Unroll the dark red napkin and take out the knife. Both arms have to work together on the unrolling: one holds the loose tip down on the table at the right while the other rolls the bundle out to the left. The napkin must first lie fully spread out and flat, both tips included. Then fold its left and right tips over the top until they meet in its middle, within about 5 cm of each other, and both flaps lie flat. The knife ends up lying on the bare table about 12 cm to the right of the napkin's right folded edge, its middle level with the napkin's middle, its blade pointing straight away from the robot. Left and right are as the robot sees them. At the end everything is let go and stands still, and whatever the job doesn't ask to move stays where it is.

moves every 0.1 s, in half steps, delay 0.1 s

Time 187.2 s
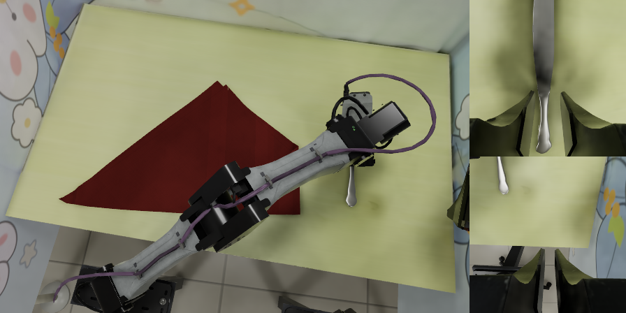C572 R597648274506592540599500486012 L574697314532588537595471488029

L421390492
L415392497504502496500
L416400503507502491500
L418422500505504491500
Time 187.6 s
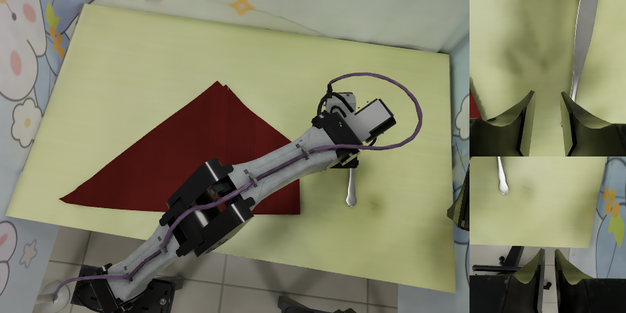C572 R597648274506592539599500486012 L560692311524591534597478491029

L446440502507506489500
L452446503507506489500
L448446501507506489500
L432444499507506489500
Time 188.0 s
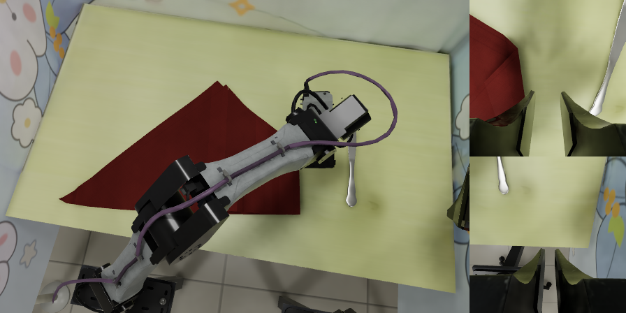C572 R597648274506592539599500486012 L547691310519593532598482492029

L448438505509504485500
L450436507511504485500
L448442505511506485500
L431450497507506489500
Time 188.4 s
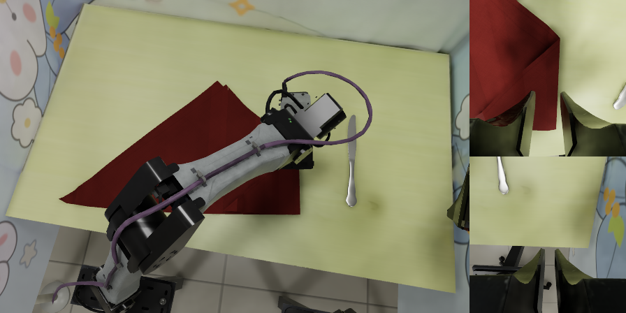C572 R597648274506592539599500486012 L535689309517594531599484493029

L446452502507506489500
L446452504509506489500
L442456500509506489500
L425460494507506493500
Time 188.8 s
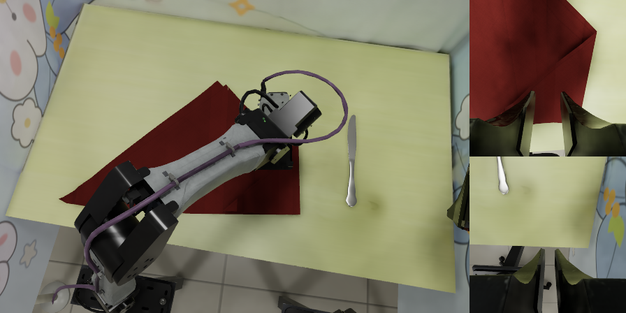C572 R597648274506592539599500486012 L524688308515594530599487494029

L444458500509506491500
L446458500509506491500
L437462496507506491500
L423466492505506493500
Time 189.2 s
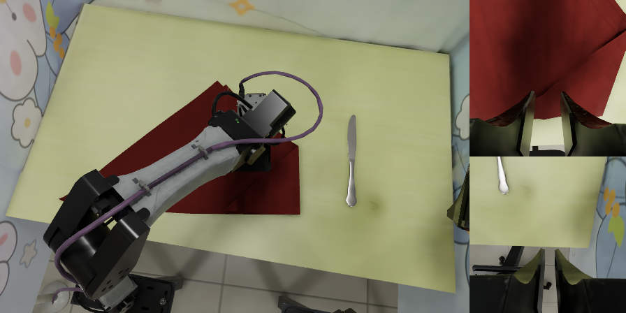C572 R597648274506592539599500486012 L512687307512595529599489495029

L439466496507506491500
L439468494507508493500
L435472489506508495500
L420474486506508497500
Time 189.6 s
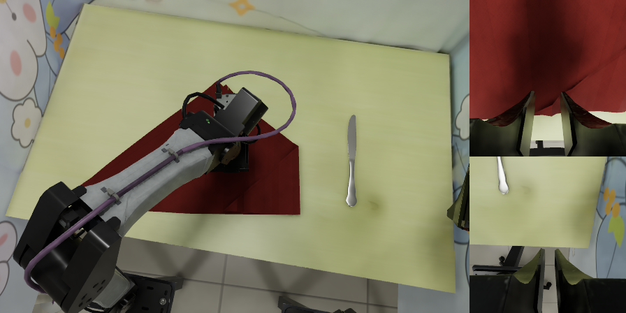C572 R597648274506592539599500486012 L501686307510595529599491496029

L437472490506506495500
L434474487506508495500
L430478483504510498500
L413482479502508500500
